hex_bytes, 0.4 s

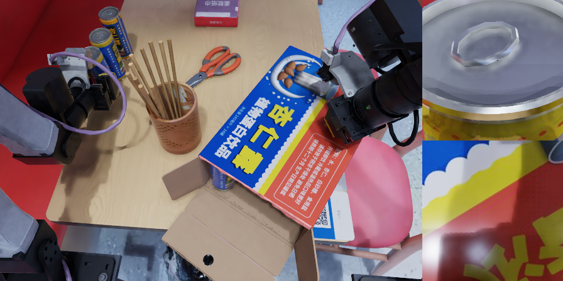R 195 429 279, -14 94 31, 91 0 41, 0. L -288 501 475, 5 29 95, 100 0 -5, 49. Camera 581, -4 86 51, 100 5 0

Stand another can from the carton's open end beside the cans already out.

800800800800800800FFF8037FD803800800800A45
